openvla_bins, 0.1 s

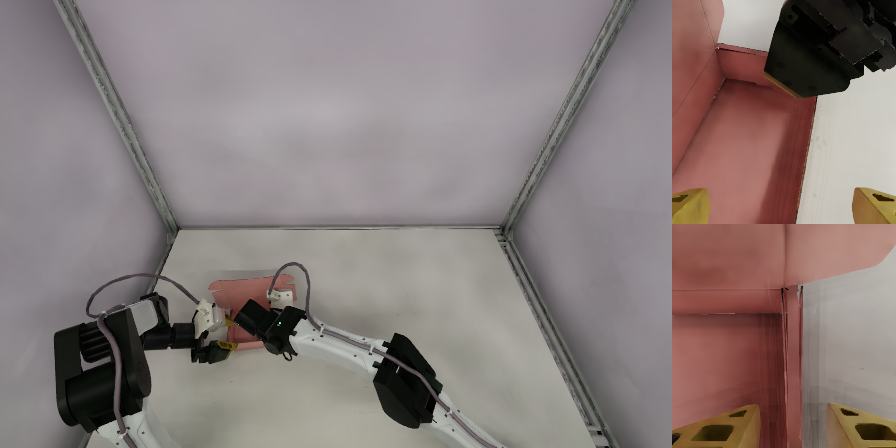R -132 268 890, -6 14 99, 99 -9 7, 27. L -257 273 832, 81 16 56, 33 66 -67, 59. Camera 861, 1 -70 -71

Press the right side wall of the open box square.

129 123 123 128 128 128 76 128 128 128 128 128 128 165
